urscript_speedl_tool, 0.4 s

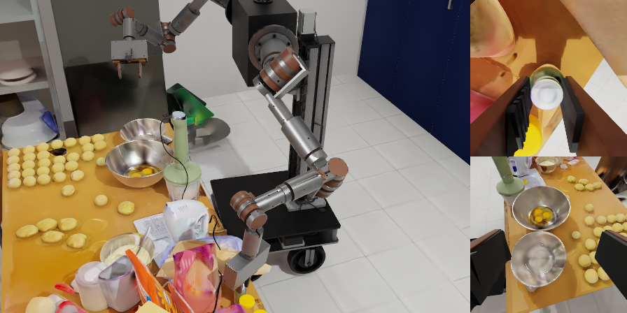R -430 961 1998, 7 64 -77, -99 -1 -10, 72. L 18 1204 1089, -14 98 11, 66 1 75, 23. Base. Head 18 54. Camera 1282, 0 56 83, 100 0 0

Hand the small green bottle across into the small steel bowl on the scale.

speedl(in_tool([0.000, 0.000, 0.000, 0.00, 0.00, 0.00]), a=5) # right
rq_move(0) # right
speedl(in_tool([0.009, -0.003, -0.034, 0.00, 0.00, 0.01]), a=5) # left
rq_move(183) # left
set_base([0.000, 0.000, 0.000])
set_head([0.00, 0.00])
